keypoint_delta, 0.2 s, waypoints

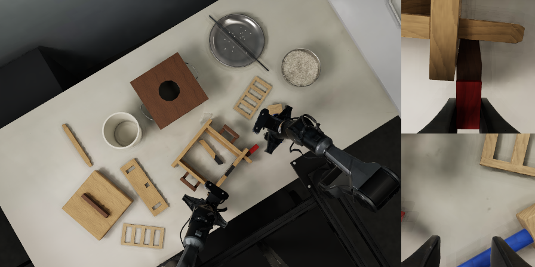R 238 1258 138, -19 98 12, 43 -3 90, 38. L 23 1293 -125, 5 100 2, 83 -2 -56, 15. Camera 1331, 0 100 10, 100 0 0

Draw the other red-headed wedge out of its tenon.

R489494496513501479491501496 L487500483488501508514500493
